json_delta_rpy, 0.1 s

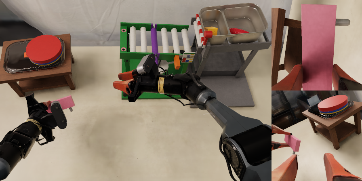R 400 35 236, 26 93 -25, 89 -34 -31, 37. L 346 280 150, 77 -1 -64, -62 -28 -74, 38. Camera -2 -8 849, 51 -1 -86, -2 -100 0

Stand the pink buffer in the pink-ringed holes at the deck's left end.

{"right": {"grip": 0.37}, "left": {"position": {"x": 10.7, "y": -18.3, "z": 9.3}, "rotation": {"roll": 1.2, "pitch": -3.1, "yaw": -4.8}, "grip": 0.00}}
